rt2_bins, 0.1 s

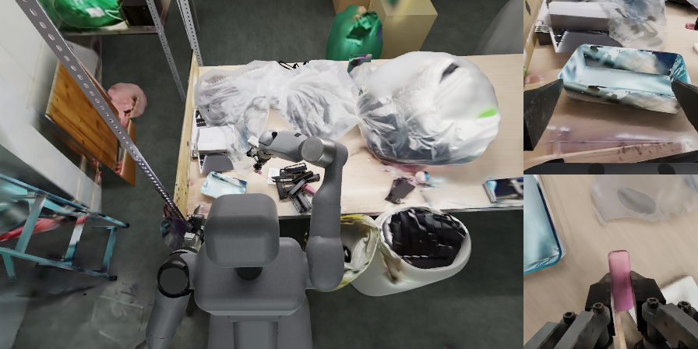R 579 -4 98, 11 21 -97, 86 -51 -2, 18. L 362 219 135, 95 -16 -27, -16 -99 1, 88. Camera -177 -49 1339, 51 2 -86, 0 -100 -2

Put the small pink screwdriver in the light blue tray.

0 123 138 129 129 128 128 255 128 128 128 128 128 128 0
